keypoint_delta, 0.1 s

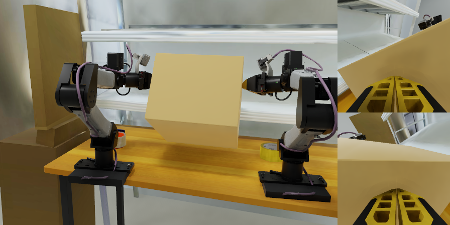R 277 173 1124, -83 15 54, 56 33 76, 0. L -34 165 1198, 97 3 24, 25 -6 -97, 0. Camera 461, 0 24 97, 100 -1 0

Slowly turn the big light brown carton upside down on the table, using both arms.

R493479486497494494496492496 L503479481501494491503491491
